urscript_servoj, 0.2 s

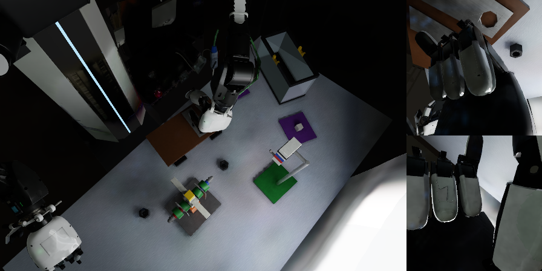R joints -62 -23 27 72 47 -120, 326 -343 128, 0 10 -99, -100 4 1, 43, tips 39 102 69, 40 34 75, 23 74 8, 39 72 -5, 53 72 -17. L joints 20 -51 52 -17 51 50, 225 173 131, -82 -43 -36, 52 -31 -80, 43, tips 29 -106 73, 31 -38 76, 19 -74 9, 32 -73 -5, 47 -73 -20. Camera 541 -50 857, -27 23 -93, 65 76 0
servoj([-1.0762, -0.4095, 0.4630, 1.2506, 0.8258, -2.0972]) # right
rq_move(139) # right
set_thumb([0.039, 0.102, 0.069]) # right
set_index([0.040, 0.034, 0.075]) # right
set_middle([0.023, 0.074, 0.008]) # right
set_ring([0.039, 0.072, -0.005]) # right
set_little([0.053, 0.072, -0.017]) # right
servoj([0.3472, -0.8987, 0.9068, -0.3049, 0.8925, 0.8774]) # left
rq_move(140) # left
set_thumb([0.029, -0.106, 0.073]) # left
set_index([0.031, -0.038, 0.076]) # left
set_middle([0.019, -0.074, 0.009]) # left
set_ring([0.032, -0.073, -0.005]) # left
set_little([0.047, -0.073, -0.020]) # left

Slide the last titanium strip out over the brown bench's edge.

rq_move(120) # right
set_thumb([0.039, 0.101, 0.069]) # right
servoj([0.3971, -0.9131, 0.9228, -0.3041, 0.8383, 0.9039]) # left
rq_move(125) # left
set_thumb([0.029, -0.105, 0.073]) # left
set_index([0.031, -0.039, 0.076]) # left
